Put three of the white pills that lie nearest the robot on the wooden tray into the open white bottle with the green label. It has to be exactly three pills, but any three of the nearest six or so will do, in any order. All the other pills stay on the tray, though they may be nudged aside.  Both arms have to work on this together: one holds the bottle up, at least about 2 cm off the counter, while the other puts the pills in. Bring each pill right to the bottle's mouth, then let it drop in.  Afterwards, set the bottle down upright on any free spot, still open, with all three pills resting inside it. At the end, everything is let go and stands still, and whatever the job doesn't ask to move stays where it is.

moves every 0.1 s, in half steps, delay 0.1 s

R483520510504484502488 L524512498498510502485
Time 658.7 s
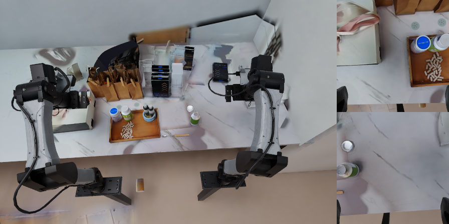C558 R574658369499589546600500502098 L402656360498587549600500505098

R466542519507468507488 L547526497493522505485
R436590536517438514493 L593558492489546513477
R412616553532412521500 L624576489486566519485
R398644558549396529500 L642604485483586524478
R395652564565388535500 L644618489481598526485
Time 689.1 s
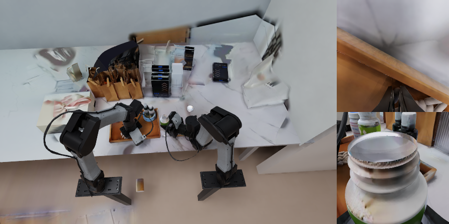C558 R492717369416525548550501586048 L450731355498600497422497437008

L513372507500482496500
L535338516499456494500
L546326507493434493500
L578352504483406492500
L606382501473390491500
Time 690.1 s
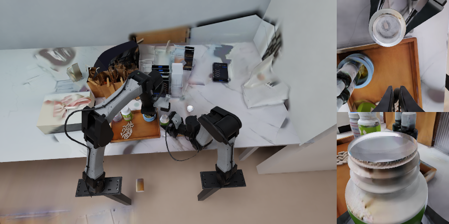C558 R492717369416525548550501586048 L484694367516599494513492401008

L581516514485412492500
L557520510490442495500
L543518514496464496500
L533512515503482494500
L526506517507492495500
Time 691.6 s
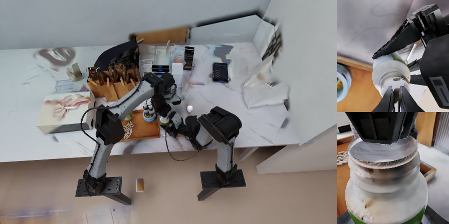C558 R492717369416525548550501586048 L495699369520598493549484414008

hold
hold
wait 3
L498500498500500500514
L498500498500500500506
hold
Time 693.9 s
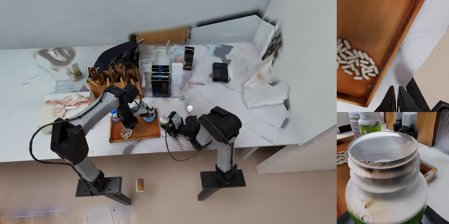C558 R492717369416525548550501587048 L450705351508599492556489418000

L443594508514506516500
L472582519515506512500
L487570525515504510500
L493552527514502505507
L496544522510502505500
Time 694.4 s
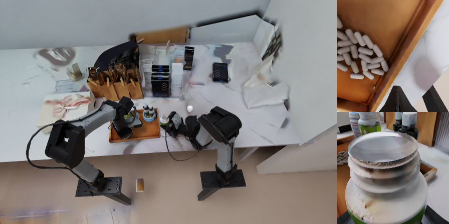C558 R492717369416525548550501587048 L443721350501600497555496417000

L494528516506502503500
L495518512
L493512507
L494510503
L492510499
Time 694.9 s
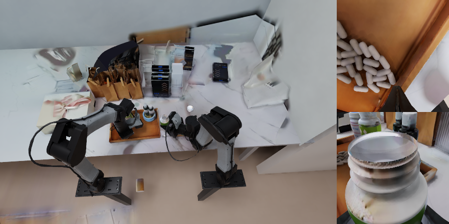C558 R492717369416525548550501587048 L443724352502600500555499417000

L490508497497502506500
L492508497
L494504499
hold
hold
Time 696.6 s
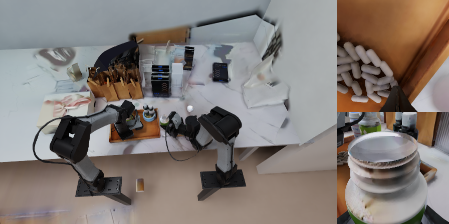C558 R492717369416525548550501587048 L442729352500600499554499416000

L498508502
L498508502
L498506502
L498504502
L498502502
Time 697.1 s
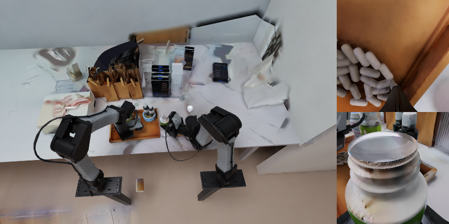C558 R492717369416525548550501587048 L442730352500600499554499416000

hold
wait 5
L510504499500506500500
L522508500500516500500
L534508503498524500500
L542508506498528500500
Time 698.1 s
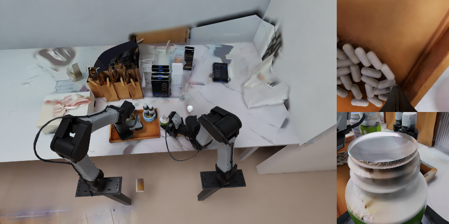C558 R492717369416525548550501587048 L443730353499600499551500414000

L543508509498532498500
L540508506498532498500
L537508508498532498500
L539508510496532498500
L537510512496534498500
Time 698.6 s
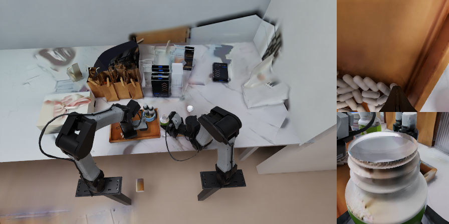C558 R492717369416525548550501587048 L448730355499600500536500407000

L533510511496534500500
L531510513496534498500
L533510515496534498500
L531510515496526498500
L531510515496518498500
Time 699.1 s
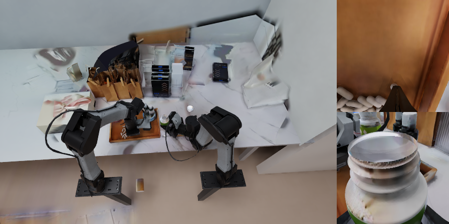C558 R492717369416525548550501587048 L452730359499600500519500402000

L525510507496512498500
L520510500496508498500
L513496493496506498500
L511482489496506498500
L507472489498506498518
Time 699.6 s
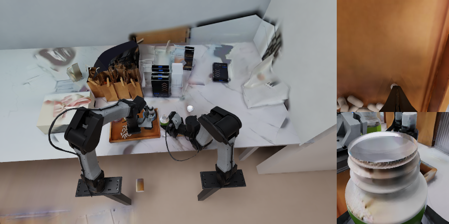C558 R492717369416525548550501587048 L453730361499600500517500401000

L505464488498504498518
L507462489498504498511
L509460495
L512460501505504494500
L516462506507504495500
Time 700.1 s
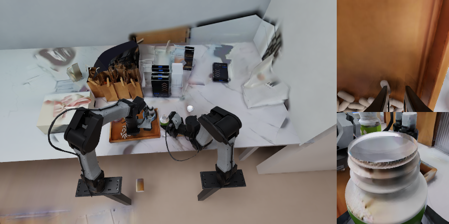C558 R492717369416525548550501587048 L452729358497600496516496401018

L515464508507504493500
L515468508507504493500
L517468508507504493500
L517468508507502493500
L515472508505502494500
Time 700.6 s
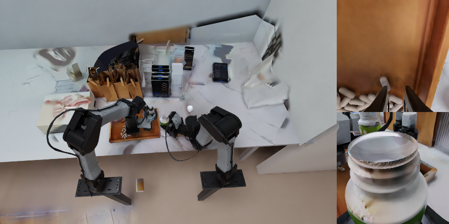C558 R492717369416525548550501587048 L452727359498600498516498401018

L512482503
L506496499
L500502496
hold
hold
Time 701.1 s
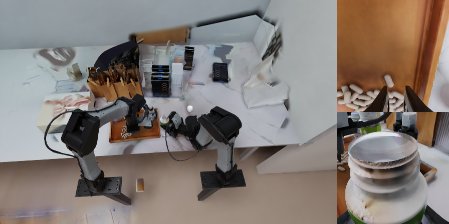C558 R492717369416525548550501587048 L454724359500600499515499401018

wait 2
L495504506500490500500
L493506509500480500500
L489514511500472500500
L489522513500466500500
L489530513500470500500
L489540509500476500500
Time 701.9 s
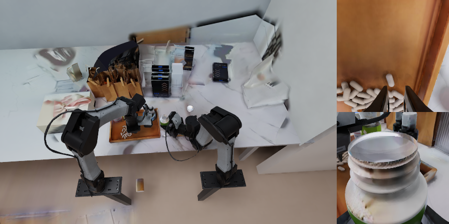C558 R492717369416525548550501587048 L453724361500600500525500403018

L490544503498484502500
L490544497496488502500
L490538497496492502500
L490534497496492502500
L488528497496492502500
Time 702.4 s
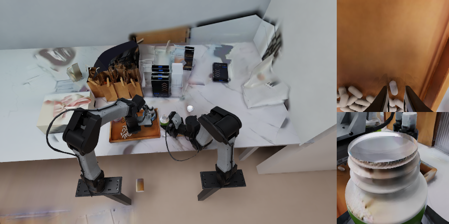C558 R492717369416525548550501587048 L454728361501600500529500404018

L488526495496492504500
L488524495496494504500
L489524493496494504500
L489524493496494504500
L488520495496494504500
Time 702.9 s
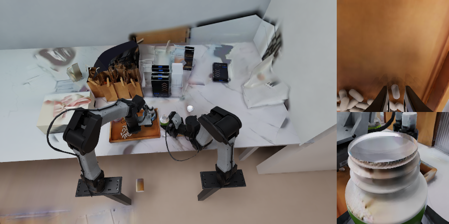C558 R492717369416525548550501587048 L453730361501600500530500405018

L492512499
L496504502
hold
hold
hold
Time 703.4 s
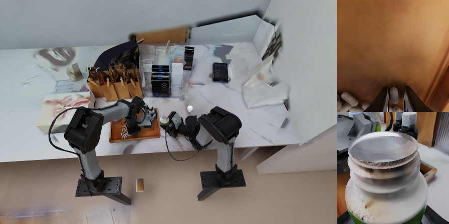C558 R492717369416525548550501587048 L452731361500600499532499405018

L498500500500500500495
L498500500500500500495
L498500498500500500494
L498500496500500502495
L498498496500502502495
L500500496498502500495
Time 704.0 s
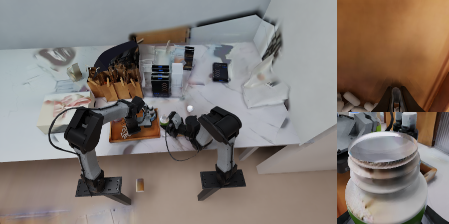C558 R492717369416525548550501587048 L452731361500600499532500405006

L500500496498502500495
L500498496
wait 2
L500476496500500500507
L500454496
L508402499498498498500
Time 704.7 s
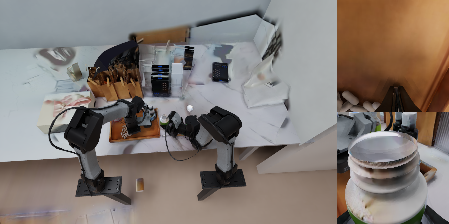C558 R492717369416525548550501587048 L451731359499600497532497405005

L519352510503498494500
L554316524505492486500
L575308516502486482500
L612348506492482481500
L637392500486480480500
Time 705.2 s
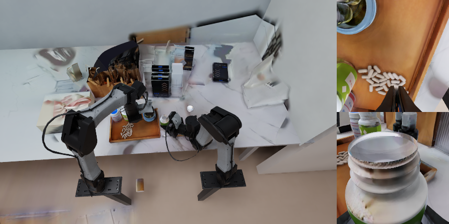C558 R492717369416525548550501587048 L462698367507600504535501406005

L645456499478478482500
L643490501478474484500
L618508502482474484500
L604510507488476483500
L572514505493482485500
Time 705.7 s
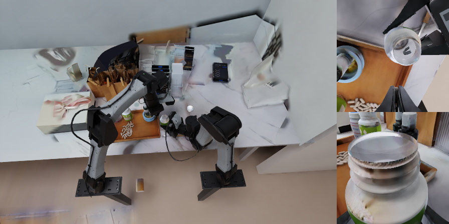C558 R492717369416525548550501587048 L489696368516599494544488411005

L553516510497488488500
L537510510501492490500
L531506511503494492500
L525504511503496492500
L523502510503498492500
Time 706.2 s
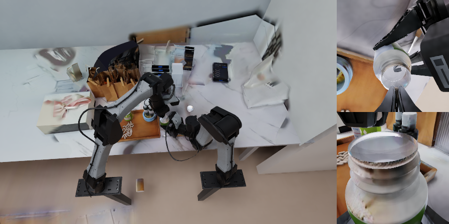C558 R492717369416525548550501587048 L492698368517598493548485414005

L521502510503500492500
L521502510503500494500
L521502510503500494500
L517500510505500494500
L515494508505500494500
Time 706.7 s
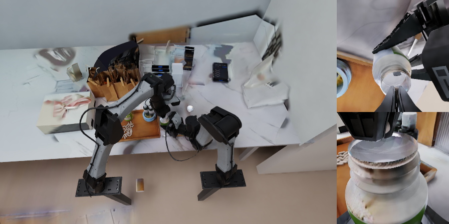C558 R492717369416525548550501587048 L494700368518598492548484414005

L510490505505500494500
L504490502
L502492502
L500492500
L498492500
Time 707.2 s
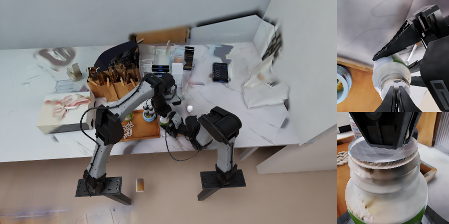C558 R492717369416525548550501587048 L495699369520598494548484414005

L498492500
L498494500
L498494500
L498494500
L498494500
L498494500
L498494500
L498494500
L498496500
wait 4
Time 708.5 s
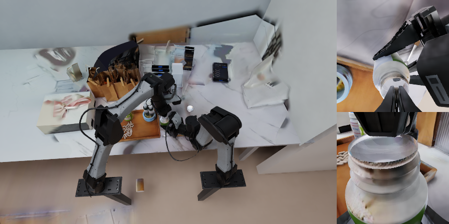C558 R492717369416525548550501587048 L495698369521598494548485414005

L500504498498500502514
L500504500500500502508
hold
hold
hold
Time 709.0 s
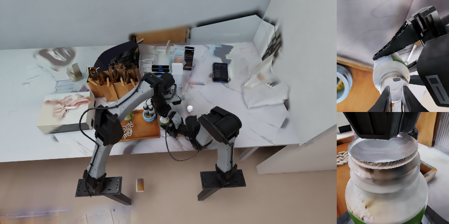C558 R492717369416525548550501587048 L495698369521598494548485414013

hold
hold
L494480501
L487458505502498500500
R505500513500498500490 L469432509510498499540
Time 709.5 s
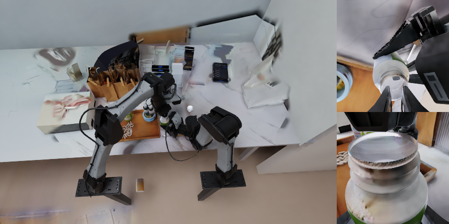C558 R492717369416525548550501587048 L496695369522597496548485413013

R511500525500494500490 L451426507514500501540
R516504544500486500490 L441428506518500502526
R516510556500478498490 L445420510524502498507
R507540533496474498490 L465436508524504498500
R498566504494474495490 L480462502520504500500
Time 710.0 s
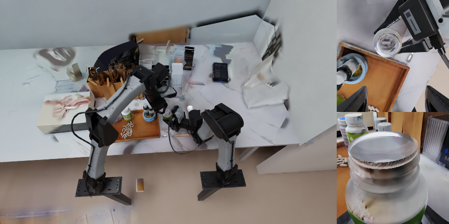C558 R496715380415521548549499587048 L489680371524597507548495413058

R492572481492478495490 L490492501510504503500
R488554479498482498490 L495508506506504503500
R489518491504488502490 L499506510
R490508495506490503490 L499506508
R494506495502492500490 L499502506
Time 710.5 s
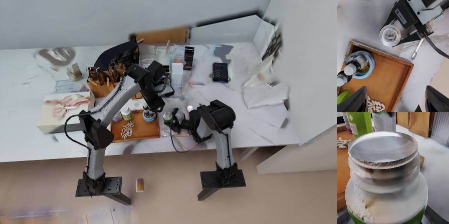C558 R496725378412525540542502591048 L487679370523597510548498412059

R494506495502494500490 L499502506
R494508495500494500490 L498500504
R494506495 L500496502
R496506496 L500494502
R496506496 L500496500
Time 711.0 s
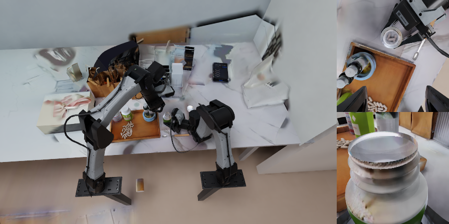C558 R495725378411524539540502592048 L487680371523597511546499411059

R498506496
R500506498
R502506498
R502506498
R500506498
R500506498
R500506498
R502506498
R502506498
R502506498
R500506498
R500506498
R500504498
R502504500
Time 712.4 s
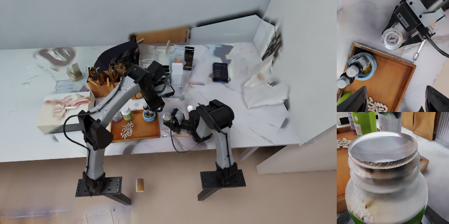C558 R495725378411524538539501592048 L487679371524596512546499411059

R502506500
R502504500
R500504498
R500504498
R500504498
R502504500498500498529
R502504500498500498529
R500500500500500500519
R498488504506500503500
R498484504508500503500
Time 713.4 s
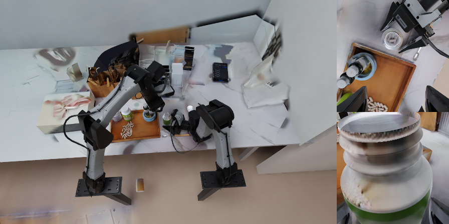C558 R495728377411528537539504592075 L487680371524596512546499411059

R497484506508500503500
R514480497508500503500
R531476491508500501500
R557464478503500492500
R571442473501498486500
R565424471498496478500
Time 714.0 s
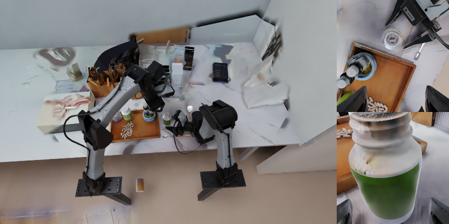C558 R503724375413530539542503591075 L487680371524596512546499411059

R556430468489494469500
R536462462478492464500
R526490462468492458500
R517514468468496462500
R517524472471498467500
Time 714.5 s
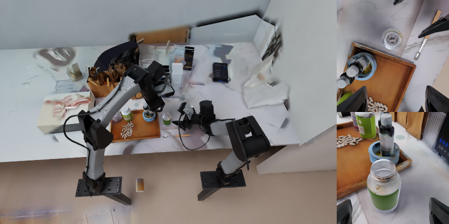C558 R509708374418544537540497592075 L487679371524596512546499411059

R515524475480500478500
R508514483487500487500
R503498490497498492500
R498488496
R496484500
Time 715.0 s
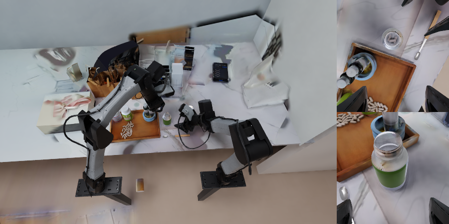C558 R512714370423556531540504592075 L487679371524596512546499411059

R496482504
R498488504
R500494502
hold
hold
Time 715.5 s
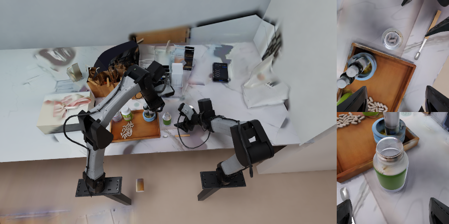C558 R511712370423555532539502592075 L487679371524596512546499411059

hold
hold
hold
hold
hold
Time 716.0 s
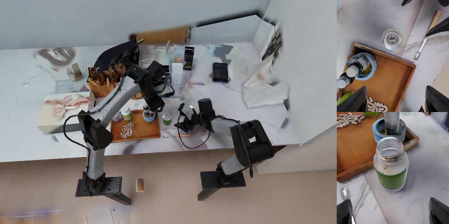C558 R511712370423555532539502592075 L487679371524596512546499411059

hold
hold
hold
hold
hold
